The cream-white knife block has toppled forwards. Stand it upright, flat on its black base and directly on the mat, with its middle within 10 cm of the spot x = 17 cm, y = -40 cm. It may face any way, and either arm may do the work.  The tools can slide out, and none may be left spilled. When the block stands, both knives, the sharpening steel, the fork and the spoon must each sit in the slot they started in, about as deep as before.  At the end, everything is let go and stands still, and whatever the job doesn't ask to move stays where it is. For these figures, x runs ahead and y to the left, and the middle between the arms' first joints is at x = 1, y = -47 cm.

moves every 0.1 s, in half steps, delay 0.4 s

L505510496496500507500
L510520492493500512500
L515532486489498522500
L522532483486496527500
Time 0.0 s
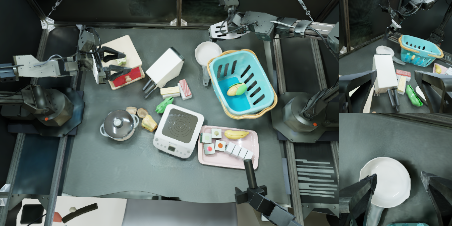C570 R545704404476588542596515523063 L464677359591529528464527590063

L521536480488494532500
L520536482490492532500
L519534484496488530500
L519532488504486533500
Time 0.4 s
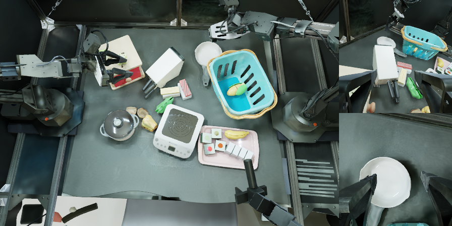C570 R545704404476588542596515523063 L465683358587541527460528587063

L520528491510484529500
L521526492512482526500
L525526497516480519500
L528524500519482511500
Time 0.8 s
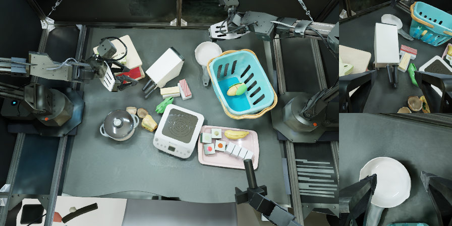C570 R545704404476588542596515523063 L467694353572563529446525581063

L528518500519486507500
L522506502515492502500
L517502503510498499500
L514502504505500499500
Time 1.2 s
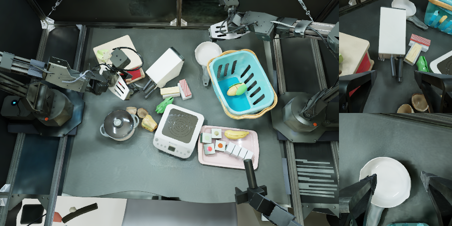C570 R545704404476588542596515523063 L469701352559571539435513575063

L514504504
L513502501
L511502502
L511502502
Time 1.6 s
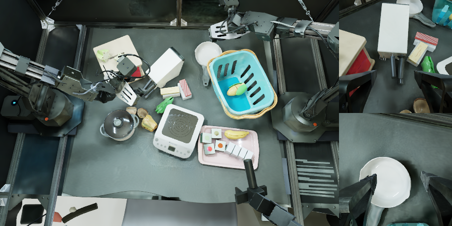C570 R545704404476588542596515523063 L471705352554570547430505572063

L511506502
L508502502
L504496505
L502492504
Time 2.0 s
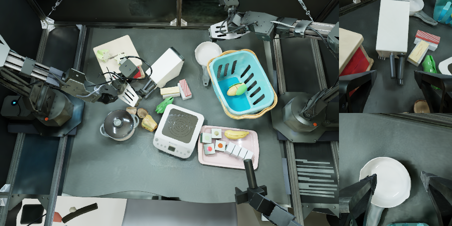C570 R545704404476588542596515523063 L472708352554570547430505571063

L501492503
L501492503
L501492505
L502492504
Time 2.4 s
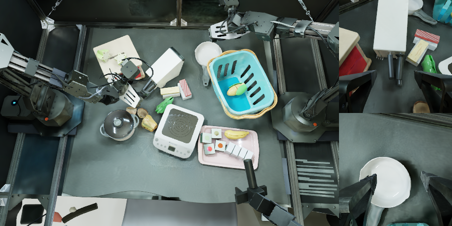C570 R545704404476588542596515523063 L473709351554570547431505572063

L501494503
L501494503
hold
hold
hold
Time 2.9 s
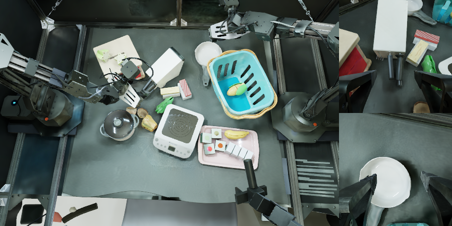C570 R545704404476588542596515523063 L473709352554569547431505572063

hold
L499516506501498503500
L499530513501496505500
L498528511501498505500
L501530510
L507532509
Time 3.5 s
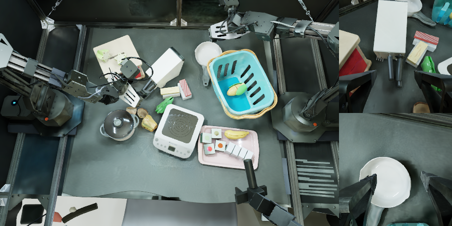C570 R545704404476588542596515523063 L473708352555569548431505572063

L505534508
L503530507
L503526507
L500520504
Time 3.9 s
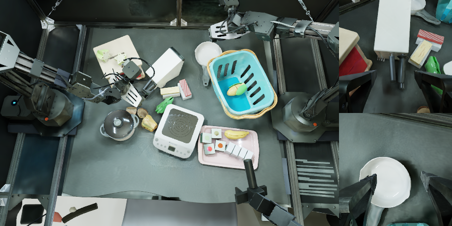C570 R545704404476588542596515523063 L474712354554569549430504571063

L502516504
L507516504500500500500
L510516503499500497500
L510512503
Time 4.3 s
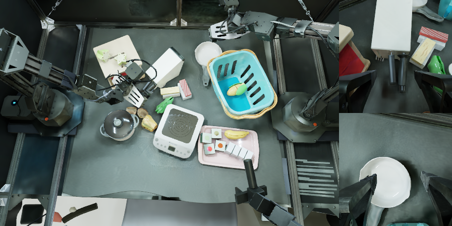C570 R545704404476588542596515523063 L475716355554569549430504571063

L506508501500502500493
L503506499500502500493
L502504501500500500486
L501504503499498502486
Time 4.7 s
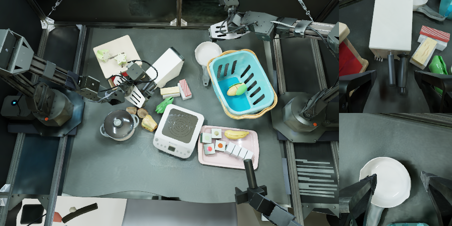C570 R545704404476588542596515523063 L476718355554568549430505571063

L499504502499498502486
L500504500500500500486
L503502499500500500486
L501500498500500500486
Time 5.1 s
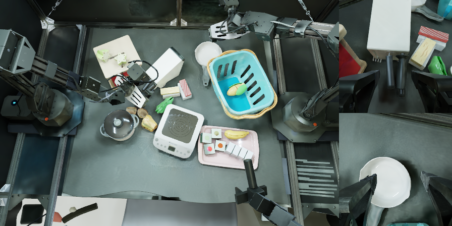C570 R545704404476588542596515523063 L477718355555568548431505572050

L501500498500500500486
L503498499500500500486
L503498499500500500493
L501500498500500500493
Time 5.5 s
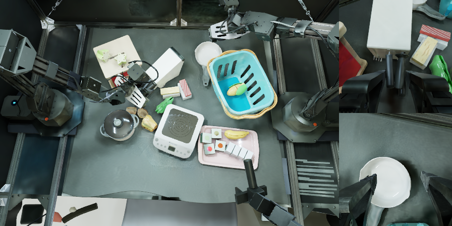C570 R545704404476588542596515523063 L476719355555568548430505572030

L501500498500500500493
hold
hold
hold
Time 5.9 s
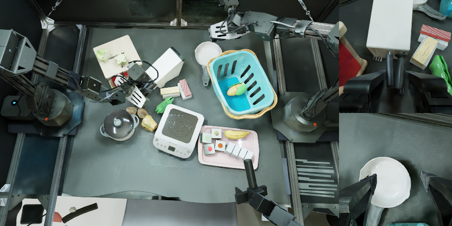C570 R545704404476588542596515523063 L476719355554569548430505571029

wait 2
L510478506497500498490
L522456511496498495490
L541424522492494490490
L552400534488490488490
L544408531481492500490
L533424522476496513490
L523440512469496521490
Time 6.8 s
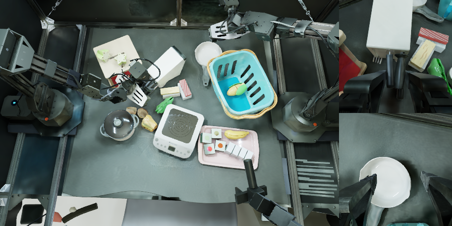C570 R545704404476588542596515523063 L479715356554569548430505572029

L518446506468494523490
L516452505467494524490
L516460505467496527490
L516464508467496527490
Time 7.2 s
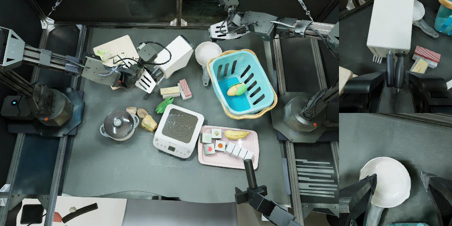C570 R545704404476588542596515523063 L485703361547578542429505571028

L518466509470494526490
L517468510470496526490
L514468511470496526490
L510472511470496526490
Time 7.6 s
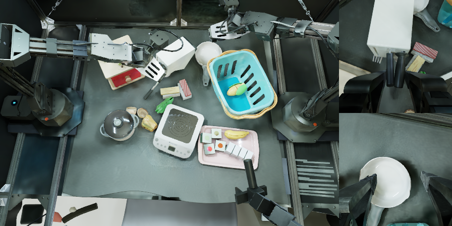C570 R545704404476588542596515523063 L486697361530592526428504569028

L508472510472496527490
L507474509473498526490
L505476508473500526490
L504478512472498527490
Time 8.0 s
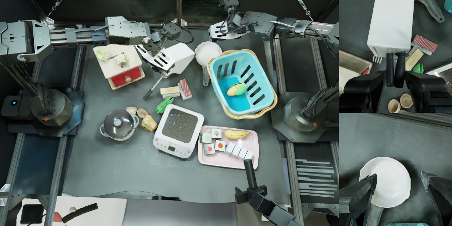C570 R545704404476588542596515523063 L487693362510599508426502567028

L508478514472498527490
L512478519470498526490
L514478520471498525490
L511480516482498515490
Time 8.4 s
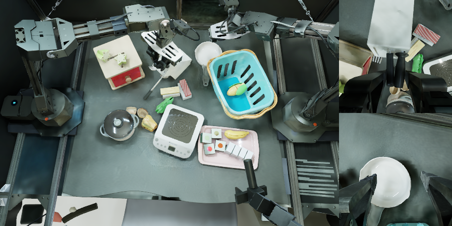C570 R545704404476588542596515523063 L488691362490599490426499567028

L510482515489498507490
L512482514492498505490
L507484511493498503490
L505490508
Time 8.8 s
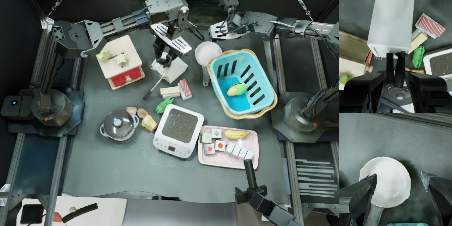C570 R545704404476588542596515523063 L490689364472592473426497567028

L501498505
L501504505
L500506504
L499502506
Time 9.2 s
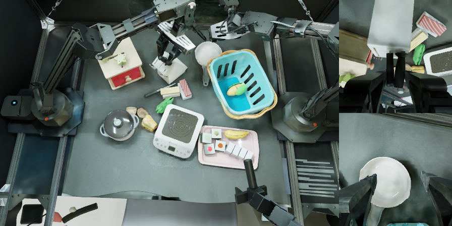C570 R545704404476588542596515523063 L491689366466589468427497568028

L499498506
L499498506
L499498506
L499496506
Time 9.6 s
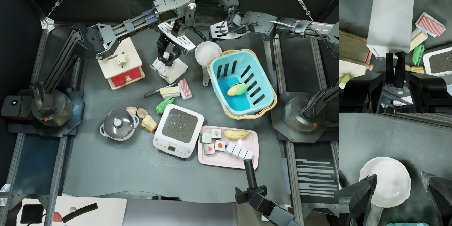C570 R545704404476588542596515523063 L491690366467589468427497568028

L500498507
L499498506
L499498506
L498496508
L498496508
L498496508
L498496508
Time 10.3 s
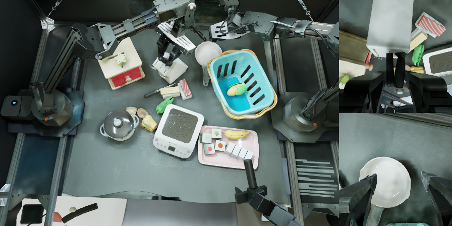C570 R545704404476588542596515523063 L491690366467589468427498568028

L498498508
L498498508
L498498508501498498521
L498496508501498498521
L499494506501498498515
L498494503
L500492500
L501492498
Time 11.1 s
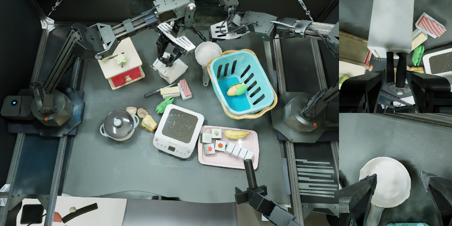C570 R545704404476588542596515523063 L491691366468589468426498568040

L501492498
L499478497504500493500
L499464497506500485500
L491444495509500477507
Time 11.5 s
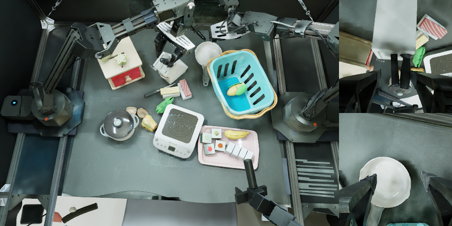C570 R545704404476588542596515523063 L491691367468589467426497567049

L485432494510500471507
L470428487511502469509
L455432485510500471505
L461456488507500481505
L472478492504500489500
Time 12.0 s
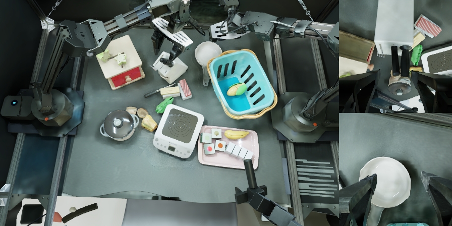C570 R545704404476588542596515523063 L490685366476592471426502567053

L481496496
L486500496
L486500496499500497500
L486498496
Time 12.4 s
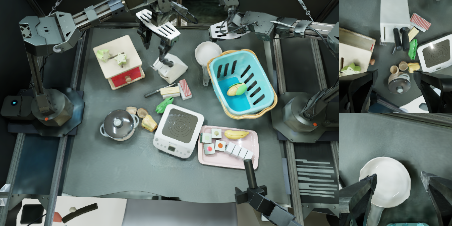C570 R545704404476588542596515523063 L484674364490597476427509567061

L491498499
L496502500
L500504500
L502506501
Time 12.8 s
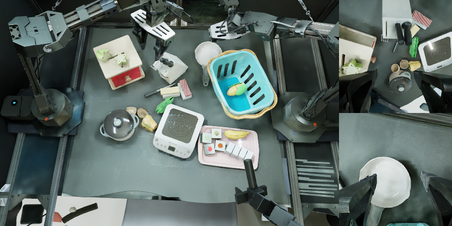C570 R545704404476588542596515523063 L481673363492597477427510568062

L502504501
L500504500
L502504501
hold
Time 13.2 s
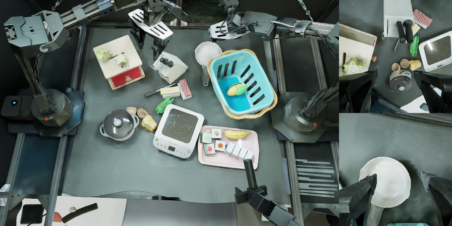C570 R545704404476588542596515523063 L480672363493597477427511567062

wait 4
L485506482503502499496
L469510463505506499500
L460522450516508493489
L458534445523512488491
L472528460518508490495
L479538476521506489492
L479552488527504486493
L482566491534506483489
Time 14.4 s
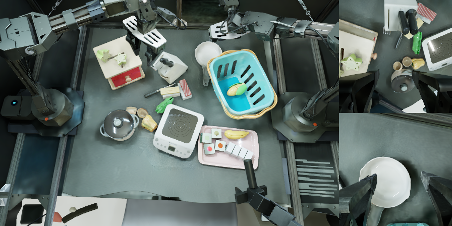C570 R545704404476588542596515523063 L475676358494598481429509570053

L484570492536508482492
L487572499535508481491
L490570501535510481495
L492570502533512480500
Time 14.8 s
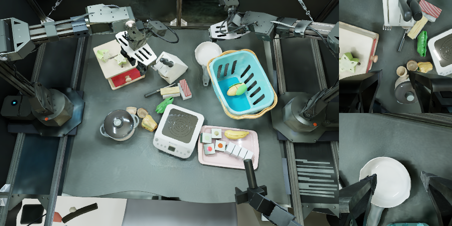C570 R545704404476588542596515523063 L470684354501600495432504573042

L495572501533516480500
L507572500532520475500
L516570496528524473500
L515544495518520481500
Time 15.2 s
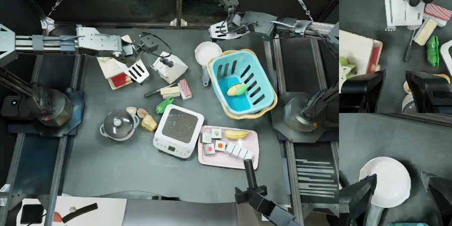C570 R545704404476588542596515523063 L468696354513598516434497575033

L513540487511520486500
L513542482507518488500
L515544479504518489500
L511542478504518493500
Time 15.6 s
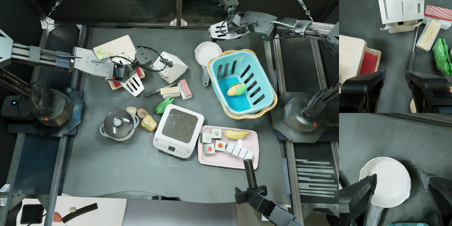C570 R545704404476588542596515523063 L469708355530590531440493580033

L509536482503516495500
L504528486503512499500
L502524485502510501500
L502524485500508500500
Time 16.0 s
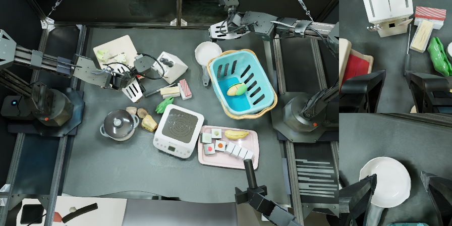C570 R545704404476588542596515523063 L472713354541586531446495584033

L503524483498508499500
L503526483498508499500
L502526485498508499500
L501522487499508502500
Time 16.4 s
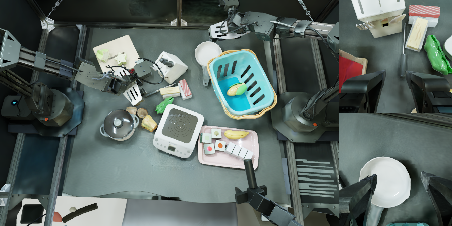C570 R545704404476588542596515523063 L473716352546584530451496587033

L497518489500506504500
L497514493
L497512493
L497512493
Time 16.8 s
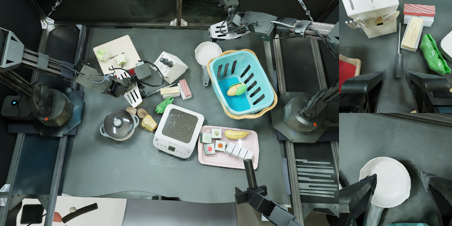C570 R545704404476588542596515523063 L474718351549583528453498588033

L497512493
L499508495
L498504496
hold
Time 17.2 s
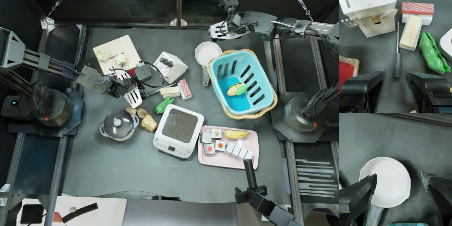C570 R545704404476588542596515523063 L474719350549583527454498589033

hold
hold
hold
L503510502
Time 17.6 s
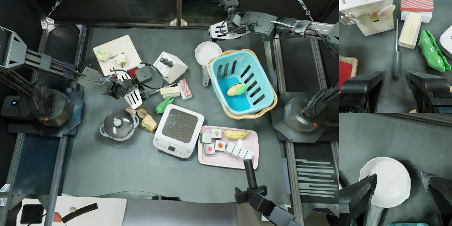C570 R545704404476588542596515523063 L474720350548584527455498589033

L505520503
L507522504
L504514505
L504512505
L504512505
L503516507
L503510507
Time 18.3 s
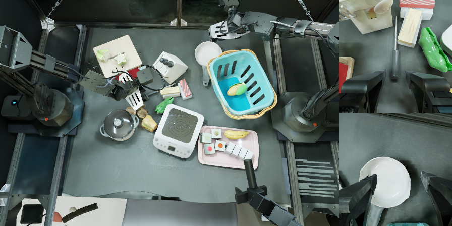C570 R545704404476588542596515523063 L475723349548584526455498589033

L503508507
L502508508
L502504508501498498493
L502502508501498498493
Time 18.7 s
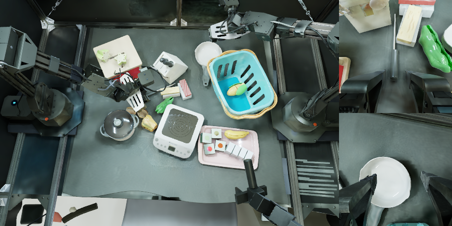C570 R545704404476588542596515523063 L476725349548584526455498590033

L499502509500498500486
L498502508500498500486
L497502510502498501487
L498500511502498501490
